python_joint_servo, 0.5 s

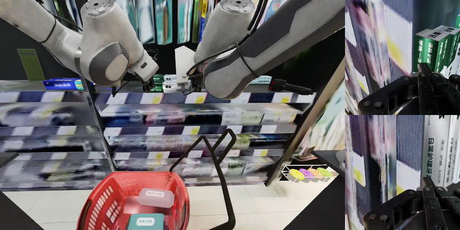R joints -38 -55 109 -139 43 171 131, 349 -106 47, 72 10 -69, 69 3 72, 0. L joints -138 55 66 -134 -56 178 58, 355 75 50, 73 -20 -66, 67 -1 74, 1. Camera -217 -4 198, 88 -2 -47, -2 -100 1
right.servo_j([-0.655, -0.959, 1.902, -2.419, 0.745, 2.991, 2.291])
right.gripper.move(0.000)
left.servo_j([-2.408, 0.959, 1.148, -2.337, -0.978, 3.104, 1.009])
left.gripper.move(0.001)

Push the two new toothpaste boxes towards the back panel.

right.servo_j([-0.673, -0.980, 1.914, -2.397, 0.767, 2.995, 2.302])
right.gripper.move(0.001)
left.servo_j([-2.408, 0.959, 1.153, -2.337, -0.978, 3.093, 0.999])
